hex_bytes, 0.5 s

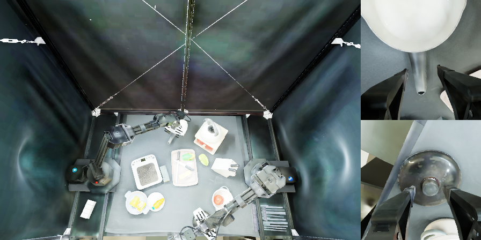R 151 1203 -6, -4 100 -3, -51 0 86, 39. L -13 1198 496, 2 100 1, 88 -1 -48, 40. Camera 1250, 2 89 45, 100 -3 0

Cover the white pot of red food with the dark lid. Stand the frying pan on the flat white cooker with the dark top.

7FE7FF80B7FF7E98035517FC8038B37F57F880251F
